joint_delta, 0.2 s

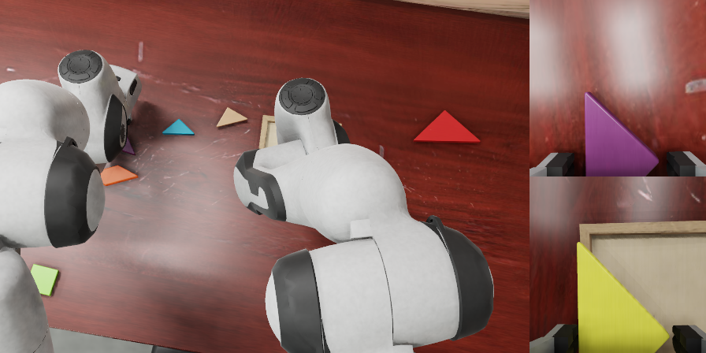R joints 18 30 0 -123 -8 152 -24, 533 -52 64, 1 -6 -100, 100 7 0, 67. L joints 6 35 3 -124 -6 159 -21, 539 321 15, -1 0 -100, 99 -16 0, 64. Camera 91 -64 1226, 33 6 -94, 19 -98 0

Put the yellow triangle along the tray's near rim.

R506514502511503501505494 L500501500501500500500501
